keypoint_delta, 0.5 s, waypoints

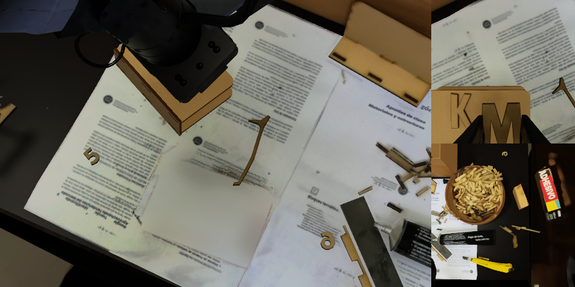R 327 510 176, 17 89 42, 92 1 -40, 98. L -19 746 384, 26 94 21, 65 -1 -76, 29. Camera 809, -1 93 37, 100 1 0

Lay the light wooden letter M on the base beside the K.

R500500500 L498519502495501504503500495
